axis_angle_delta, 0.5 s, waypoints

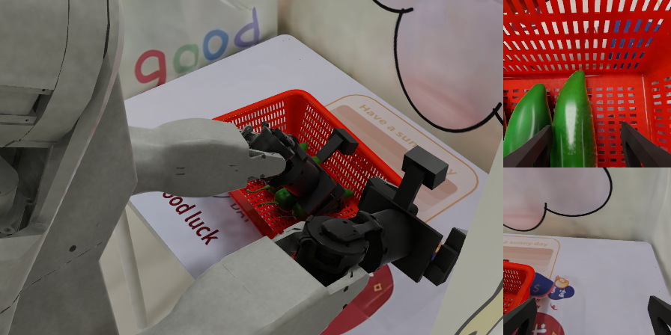R 439 -257 269, 92 -2 -38, -1 -100 2, 89. L 527 -17 53, 60 -11 -79, -18 -98 0, 55. Base. Head 0 61. Camera -76 -506 870, 47 54 -70, 75 -66 0

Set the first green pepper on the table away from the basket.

right position: 0.0 0.0 0.0; rotation: -0.02 -1.00 -0.02 0.1
left position: 0.1 -1.3 -2.5; rotation: -0.35 0.54 -0.76 0.7; gripper: 5.0
base: 0.0 0.0 0.0
